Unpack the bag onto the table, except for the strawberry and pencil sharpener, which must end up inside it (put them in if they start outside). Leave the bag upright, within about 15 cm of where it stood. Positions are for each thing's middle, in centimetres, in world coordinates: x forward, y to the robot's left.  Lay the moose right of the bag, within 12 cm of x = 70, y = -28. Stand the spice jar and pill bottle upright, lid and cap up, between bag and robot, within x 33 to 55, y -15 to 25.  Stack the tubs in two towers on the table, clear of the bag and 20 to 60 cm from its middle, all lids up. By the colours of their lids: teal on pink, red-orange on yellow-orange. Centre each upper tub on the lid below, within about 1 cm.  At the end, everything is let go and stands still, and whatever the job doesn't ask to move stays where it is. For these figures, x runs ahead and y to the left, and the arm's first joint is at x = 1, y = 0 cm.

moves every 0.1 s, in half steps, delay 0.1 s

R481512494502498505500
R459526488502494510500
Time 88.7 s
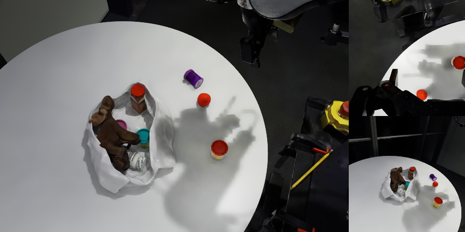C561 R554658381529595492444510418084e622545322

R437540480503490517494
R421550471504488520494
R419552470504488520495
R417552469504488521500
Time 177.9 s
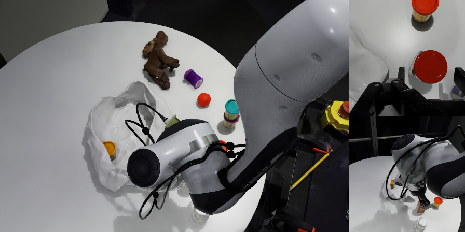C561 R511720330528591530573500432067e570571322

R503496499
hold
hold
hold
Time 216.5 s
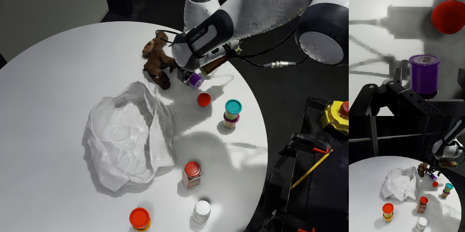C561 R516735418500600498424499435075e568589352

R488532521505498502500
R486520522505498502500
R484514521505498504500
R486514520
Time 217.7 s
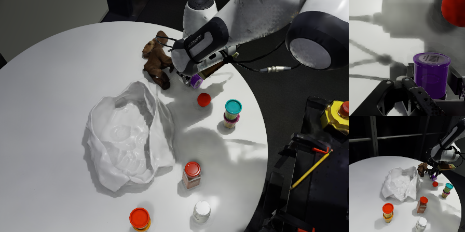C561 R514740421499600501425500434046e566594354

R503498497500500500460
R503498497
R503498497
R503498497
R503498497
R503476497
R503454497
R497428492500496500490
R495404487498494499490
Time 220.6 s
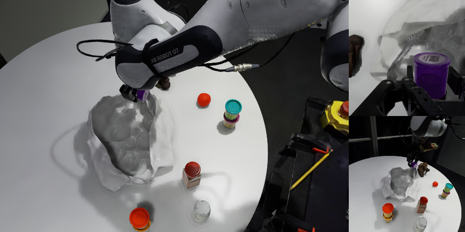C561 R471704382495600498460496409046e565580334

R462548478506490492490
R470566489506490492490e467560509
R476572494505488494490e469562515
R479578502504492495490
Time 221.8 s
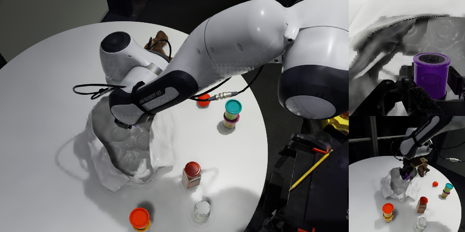C561 R465730375499600498468498405046e556599336

R489530510
R489526510
R490524508
R490522508
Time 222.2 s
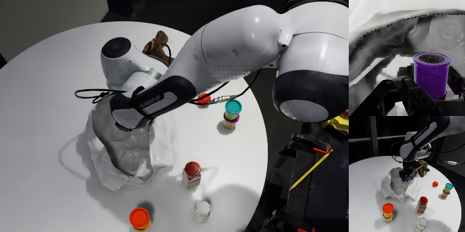C561 R465734376499600498468498405046e555602336

R491522509
R491522509
R491518509
R490514507
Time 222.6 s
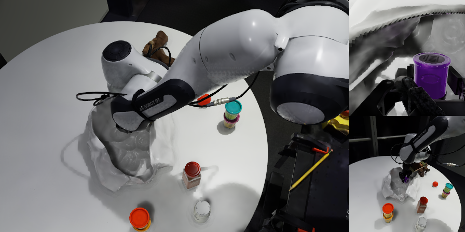C561 R465737376499600499468498405046e554604337

R490508507
R490504507
R492502507
R492502507
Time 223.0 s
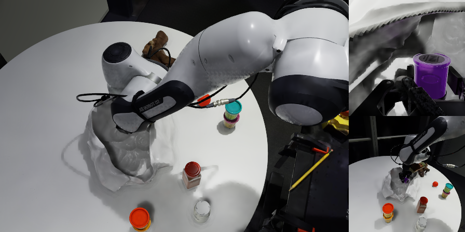C561 R465738376499600499468498405046e554606337

R495502506
R498502505
R500502504
hold
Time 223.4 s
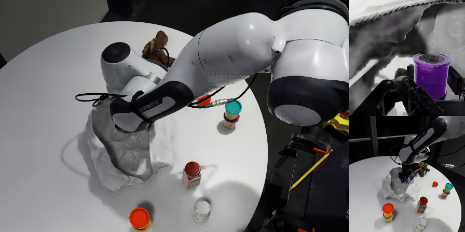C561 R464739377498600499469499405046e554606337

hold
hold
hold
R502498496
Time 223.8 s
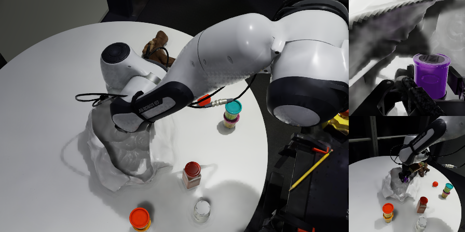C561 R464739377498600500469499405046e554607337

R502498496
R503498497
hold
hold
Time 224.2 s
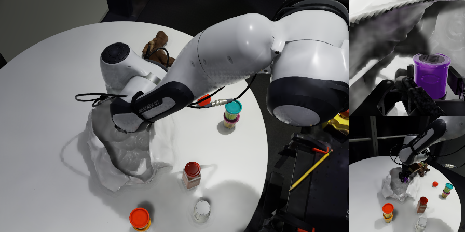C561 R464739377499600500469499405046e554607337

hold
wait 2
R500498500500500500514
R500498500500500500514
R500498500500500500514
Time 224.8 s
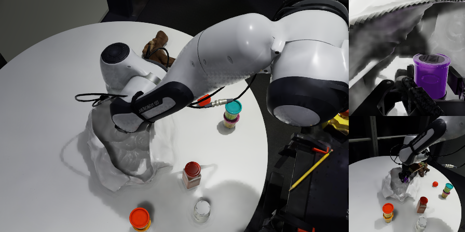C561 R464739377499600500469499405049e554607337

R500498500500500500508
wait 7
R503474499
R503450499
R503422499
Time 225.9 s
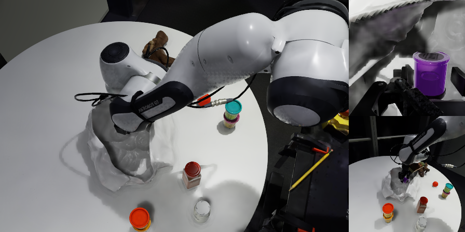C561 R463738377499600500469499405060e554606337

R507404499
R513396499
R519396497
R522398495
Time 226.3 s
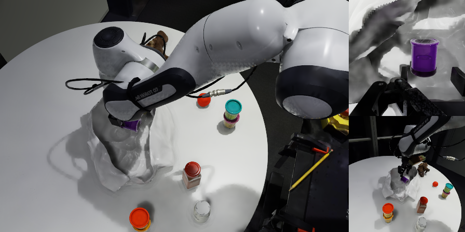C561 R461725377498600499469498405060e556599337

R523402493
R534408498503498497500
R545416503
R571446512503492497500
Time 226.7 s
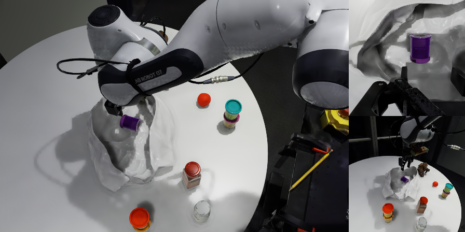C561 R462710378498600499469499405060e560590336

R592472520501488498500
R609494527501484498500
R587504522500486500500
R586508523501486503506
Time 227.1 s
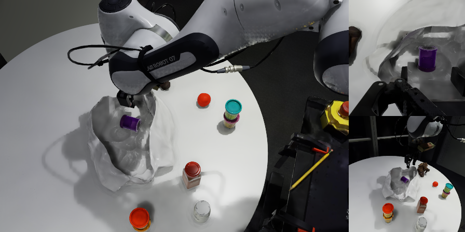C561 R472705381501600500472500404060e565582335

R585512525502484505506
R592514528502482505505
R578510522502484505500
R580510523502484505500
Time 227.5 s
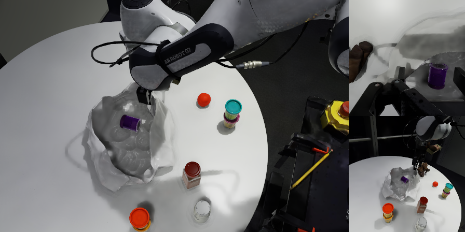C561 R484707386501600499477500403066e569577337

R580512523502482505500
R589516527502482505500
R573512522502484505500
R574514525501484507500
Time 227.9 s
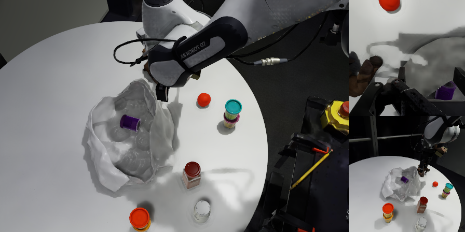C561 R495709390502600499482499402066e573573339

R577516524501482507500
R583520526501482507500
R568516520501486507500
R566518519501486507500
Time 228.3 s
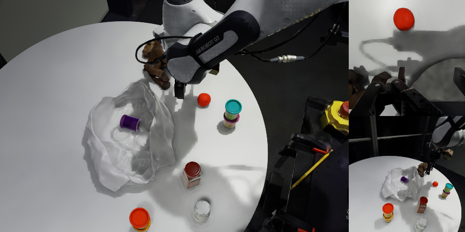C561 R506713394502600499488499401066e576571342

R559518516503486508500
R557520515503486508500
R551518514501486507500
R543514513501488507500
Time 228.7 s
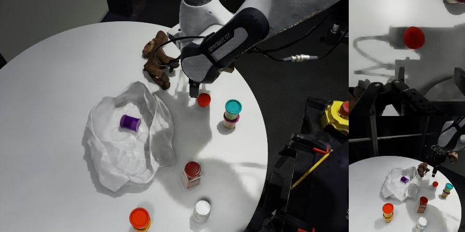C561 R515716398502600499493499400066e578570344

R533512510501490507500
R524510506503490508500
R516510503503492508500
R514510504503492508500
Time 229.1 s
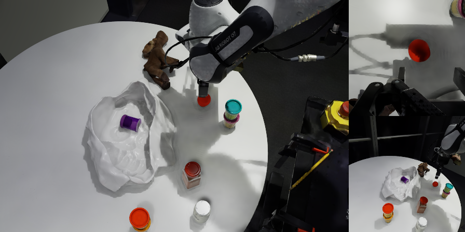C561 R521719399502600499497499400066e579570346

R512510503501494507500
R513512506501494507500
R512514508501494507500
R508512506503494508500
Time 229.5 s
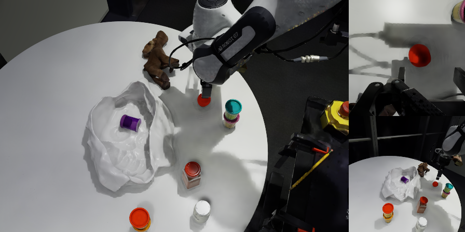C561 R523720400502600499498499400066e580570347

R502510505503496508500
R498508504504496506500
R497506503502496505500
R497506503502496505500
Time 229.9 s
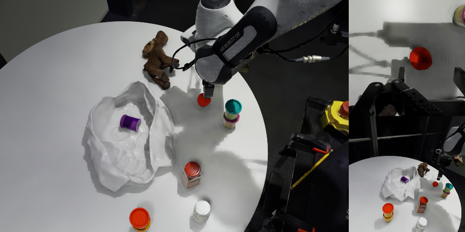C561 R524721400501600499499499400066e580570347

R497506503502498505500
R497506503502498505500
R499506502
R500504500
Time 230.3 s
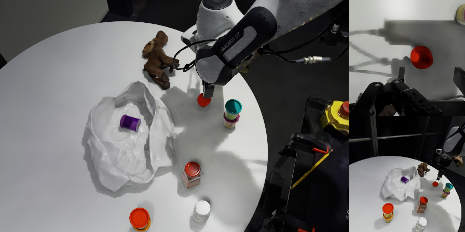C561 R524721400500600500500500400066e580570347

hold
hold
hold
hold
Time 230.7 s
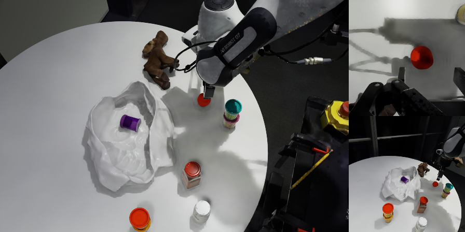C561 R524722400499600500501500400066e580571348

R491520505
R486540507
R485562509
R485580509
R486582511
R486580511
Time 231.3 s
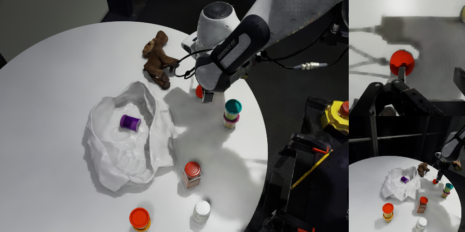C561 R524729400499600500501500400066e577575350

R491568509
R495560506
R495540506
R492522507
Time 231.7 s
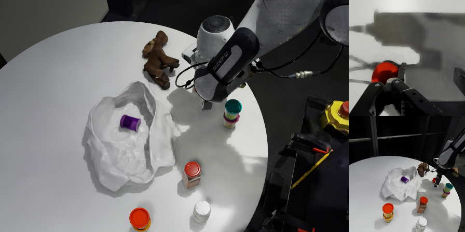C561 R524739399499600500501500400066e573582353

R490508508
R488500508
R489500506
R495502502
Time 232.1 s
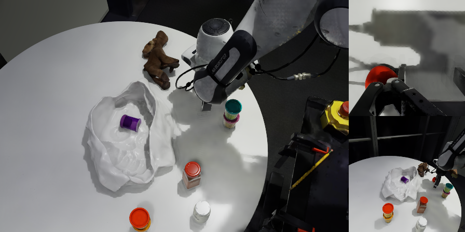C561 R523740400499600500501500400066e573583354

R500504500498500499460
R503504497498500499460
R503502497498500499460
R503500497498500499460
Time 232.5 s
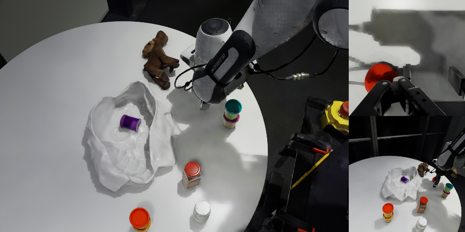C561 R523741401498600500501500400048e572584354

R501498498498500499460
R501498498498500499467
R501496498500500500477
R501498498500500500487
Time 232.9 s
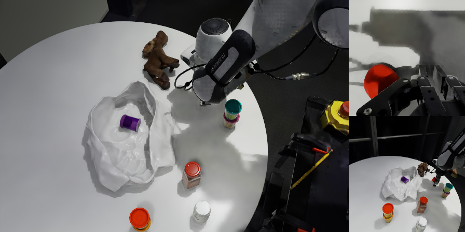C561 R523741401498600500501500400009e572584354

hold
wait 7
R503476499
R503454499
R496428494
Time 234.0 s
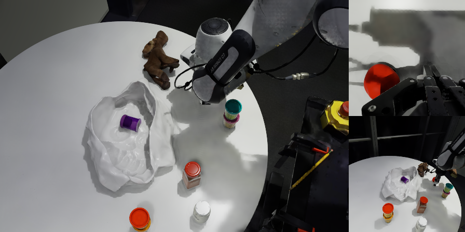C561 R523740401498600500501500400000e573583354

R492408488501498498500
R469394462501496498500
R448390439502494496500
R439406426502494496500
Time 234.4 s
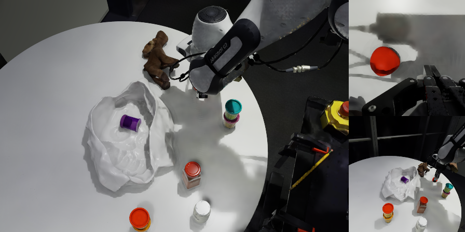C561 R518730399497600498502499400000e575577350

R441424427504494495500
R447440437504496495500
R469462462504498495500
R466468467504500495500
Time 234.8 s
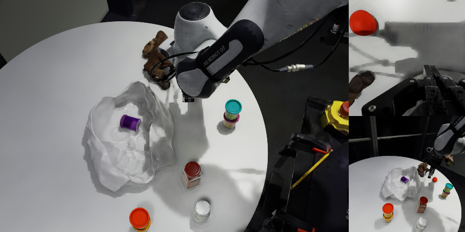C561 R507718387497600497507498400000e576571342

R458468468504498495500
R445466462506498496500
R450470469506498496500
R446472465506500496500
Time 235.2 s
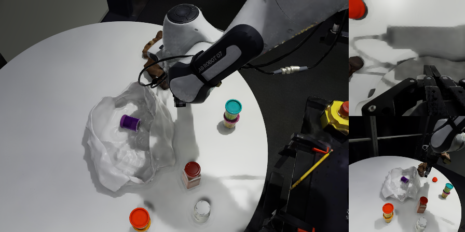C561 R500714381497600497509498400000e576570339

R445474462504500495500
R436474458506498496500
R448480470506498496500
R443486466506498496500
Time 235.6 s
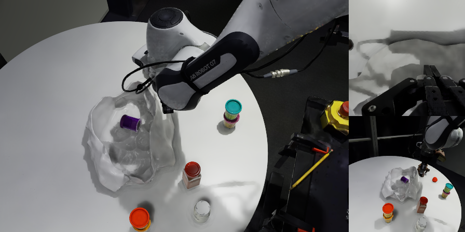C561 R492710373497600497512497401000e574570335

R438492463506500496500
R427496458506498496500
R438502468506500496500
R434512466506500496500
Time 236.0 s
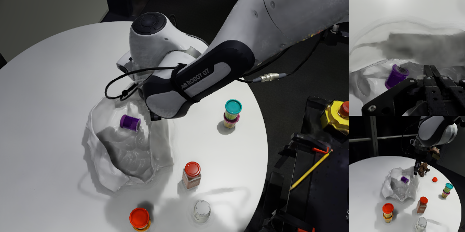C561 R484707366497600497514498401000e572571332

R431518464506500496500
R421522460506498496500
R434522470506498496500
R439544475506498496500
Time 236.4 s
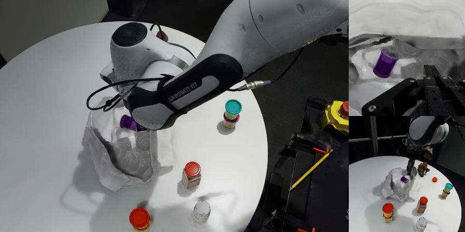C561 R475707358497600497516497401000e568575330

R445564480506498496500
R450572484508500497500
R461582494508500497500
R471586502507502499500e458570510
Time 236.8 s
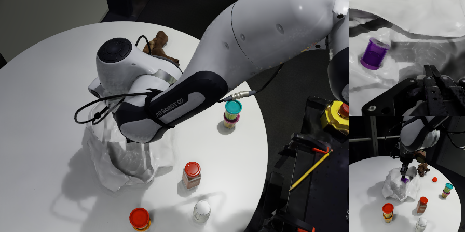C561 R469714353499600496519497402000e563581329

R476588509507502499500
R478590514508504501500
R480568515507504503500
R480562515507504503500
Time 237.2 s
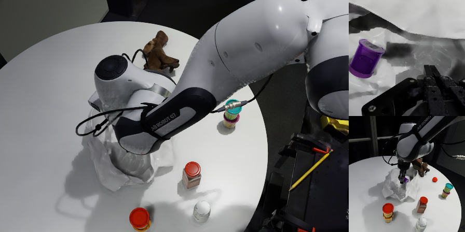C561 R468725352501600497519497402000e559588330

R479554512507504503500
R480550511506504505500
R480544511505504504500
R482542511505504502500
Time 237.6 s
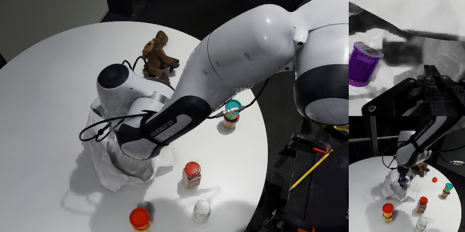C561 R468731352500600497519497402000e557593330

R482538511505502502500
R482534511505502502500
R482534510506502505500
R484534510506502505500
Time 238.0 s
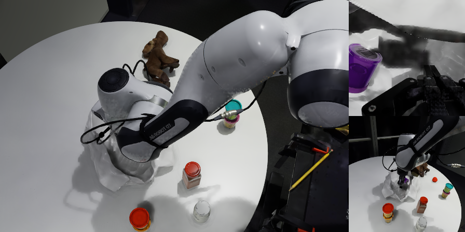C561 R468735352501600497519497402000e556596331

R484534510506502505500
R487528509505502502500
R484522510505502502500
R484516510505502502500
